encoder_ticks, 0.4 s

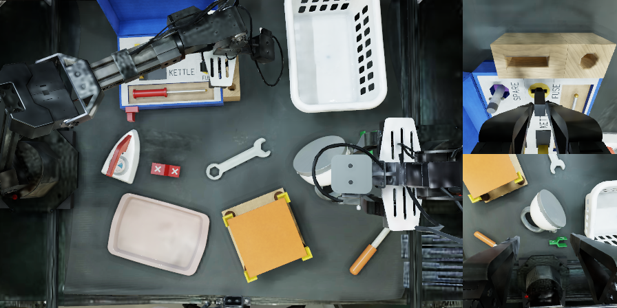R joints 1 -28 19 0 83 2, -6 -206 279, 0 25 -97, 100 1 0, 64. L joints 28 40 -27 6 91 23, 235 62 69, -2 25 -97, -100 -5 1, 13. Camera 0 -2 857, 4 1 -100, 0 -100 -1
2060,1729,2265,2044,2997,2066,64,2364,2499,1744,2111,3082,2308,13

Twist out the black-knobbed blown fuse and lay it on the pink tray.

2060,1729,2265,2044,2997,2066,64,2330,2450,1833,2181,2997,2599,0
